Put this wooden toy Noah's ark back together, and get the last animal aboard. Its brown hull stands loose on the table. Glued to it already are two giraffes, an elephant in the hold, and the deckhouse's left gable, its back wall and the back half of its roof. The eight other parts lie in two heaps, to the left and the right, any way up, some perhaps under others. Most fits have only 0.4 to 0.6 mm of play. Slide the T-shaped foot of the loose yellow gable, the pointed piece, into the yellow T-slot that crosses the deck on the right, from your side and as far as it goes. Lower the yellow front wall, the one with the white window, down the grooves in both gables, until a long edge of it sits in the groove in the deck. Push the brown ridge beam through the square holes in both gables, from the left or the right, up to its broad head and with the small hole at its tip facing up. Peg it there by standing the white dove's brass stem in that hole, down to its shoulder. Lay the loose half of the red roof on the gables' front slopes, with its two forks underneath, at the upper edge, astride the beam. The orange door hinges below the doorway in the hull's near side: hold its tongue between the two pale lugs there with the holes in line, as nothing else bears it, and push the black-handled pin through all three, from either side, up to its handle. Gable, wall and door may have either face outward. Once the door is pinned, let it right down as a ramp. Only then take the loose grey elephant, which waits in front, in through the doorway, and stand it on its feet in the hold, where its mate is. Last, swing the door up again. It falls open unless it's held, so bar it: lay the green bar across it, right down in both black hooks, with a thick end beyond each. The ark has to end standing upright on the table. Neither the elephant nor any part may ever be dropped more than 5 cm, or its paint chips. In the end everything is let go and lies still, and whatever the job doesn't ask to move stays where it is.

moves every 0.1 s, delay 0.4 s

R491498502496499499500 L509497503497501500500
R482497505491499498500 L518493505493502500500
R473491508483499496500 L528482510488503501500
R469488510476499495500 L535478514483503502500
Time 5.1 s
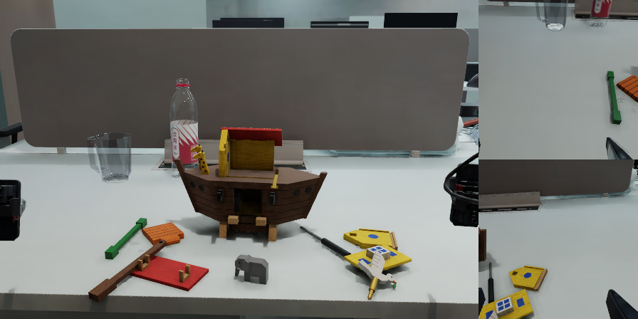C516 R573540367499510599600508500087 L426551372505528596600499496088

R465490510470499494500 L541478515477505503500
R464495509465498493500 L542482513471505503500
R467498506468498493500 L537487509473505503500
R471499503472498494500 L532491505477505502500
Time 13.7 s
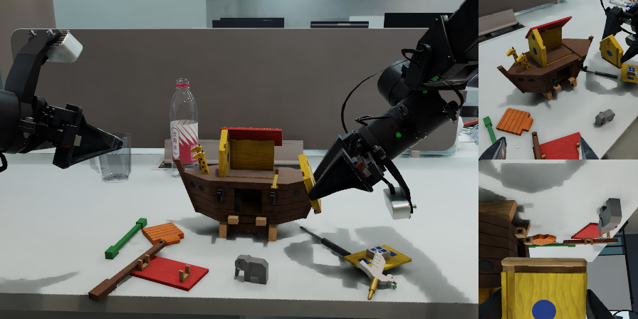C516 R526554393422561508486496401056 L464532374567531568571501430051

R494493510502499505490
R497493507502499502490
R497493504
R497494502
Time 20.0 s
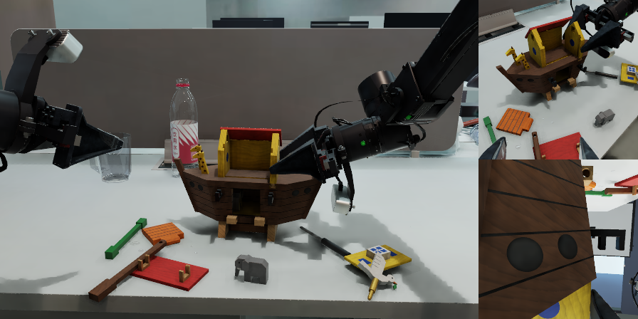C516 R516551413407535513487500401061 L464532374567531568571501430050

R501502504
R502501504
R501501502
hold
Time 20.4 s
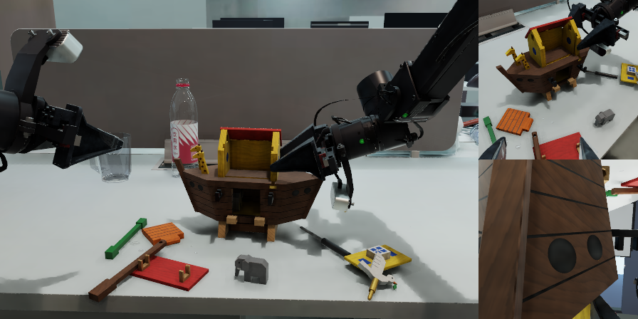C516 R516551415407535512487500401061 L464532374567531568571501430050

hold
hold
hold
hold
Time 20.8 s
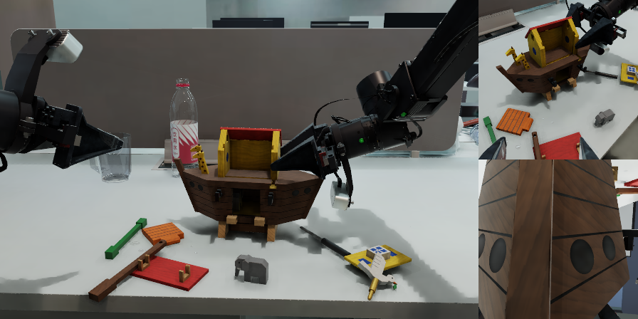C516 R516551417407535512487500401061 L464532374567531568571501430050

R501501500500500499509
R501501500501500499509
R505499500500500500506
R508497499
R514495496501500500492
R518492493502500500492
R521495484509499495485
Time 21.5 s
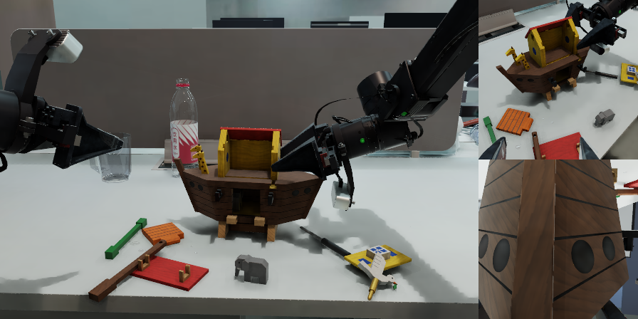C516 R517551417407535512487500401068 L464532374567531568571501430050

R522501476514498490489
R522508469523497482485
R522513465530496476490
R519515465533492471485
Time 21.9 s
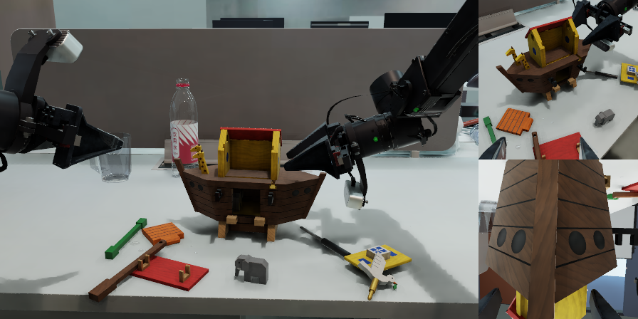C516 R523550415408537514486502401060 L464532374567531568571501430050

R517516468533490469490
R516517468531487468485
R517517470530486467490
R517516470528484466495
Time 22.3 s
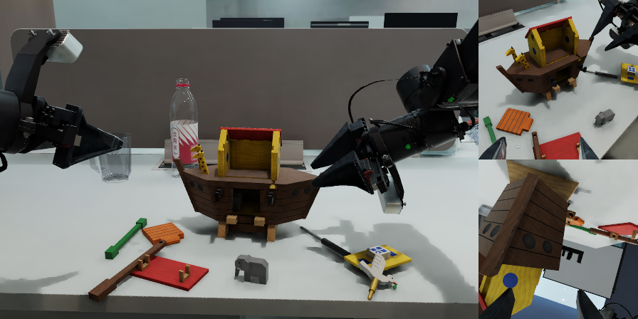C516 R532553403419553523494532405042 L464532374567531568571501430050

R518516470526482465500
R518516469522481465500
R519517469519482465500
R518517471515484470500
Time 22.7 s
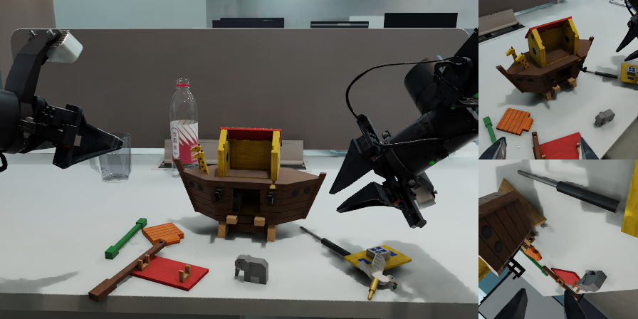C516 R537557391440572535528560425026 L464532374567531568571501430050

R517517474512486475500
R513518482508490482500
R509518488505493487500
R505513496504497493500
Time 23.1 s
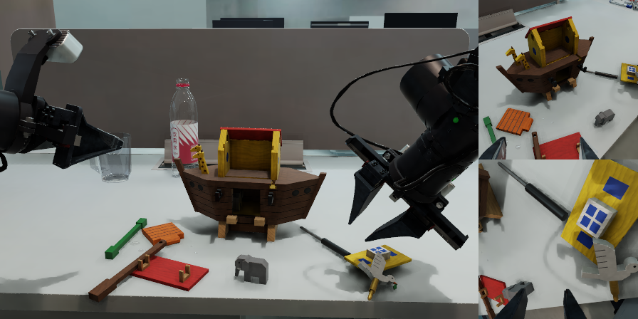C516 R542562379464583544569555452026 L464532374567531568571501430050

R502509502503499497500
R500505504
R500502503
R501500502
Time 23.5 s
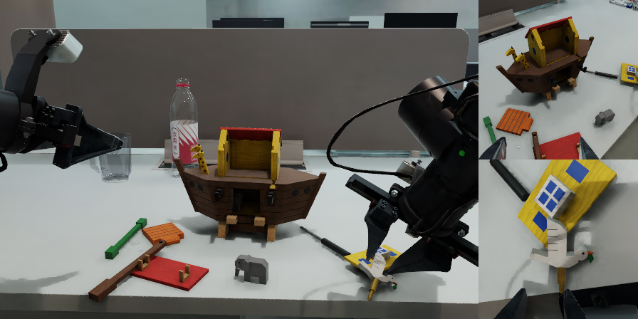C516 R546568371476586546584542466026 L464532374567531568571501430050

R502501501
R502501501
R501501501
R501500501
